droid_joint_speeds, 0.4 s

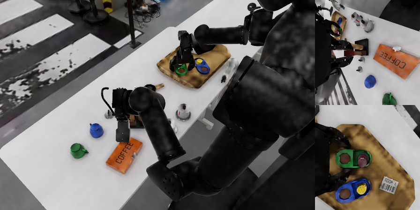R joints -38 -26 39 -52 -104 23 -60, 507 -319 6, 17 -18 -97, -74 -68 0, 83. L joints -13 20 -20 -109 144 -63 68, 454 157 140, 31 -39 -87, 79 62 1, 24. Camera 5 535 918, 38 -48 -79, -78 -62 0

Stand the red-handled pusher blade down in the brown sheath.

[0.00, 0.00, 0.00, 0.00, 0.00, 0.00, 0.00, 0.14, 0.00, 0.02, -0.02, -0.01, 0.07, -0.02, -0.08, 0.58]
